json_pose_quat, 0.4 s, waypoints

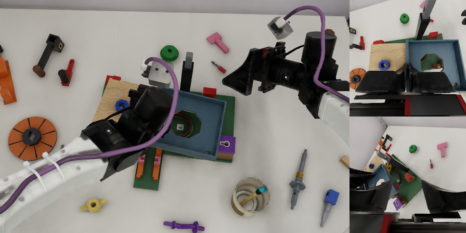R 451 -163 151, 55 73 -40, 54 -68 -49, 89. L 355 38 142, 79 -18 -58, -23 -97 -3, 8. Camera -12 22 863, 44 -4 -90, -1 -100 4
{"right": {"position": [0.451, -0.163, 0.151], "rotation": [0.369, -0.825, -0.147, -0.402], "gripper": 0.089}, "left": {"position": [0.355, 0.038, 0.142], "rotation": [0.042, 0.882, -0.111, 0.455], "gripper": 0.008}}

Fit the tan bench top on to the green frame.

{"right": {"position": [0.451, -0.162, 0.152], "rotation": [0.370, -0.824, -0.149, -0.402], "gripper": 0.091}, "left": {"position": [0.364, 0.046, 0.122], "rotation": [0.030, 0.888, -0.064, 0.454], "gripper": 0.000}}
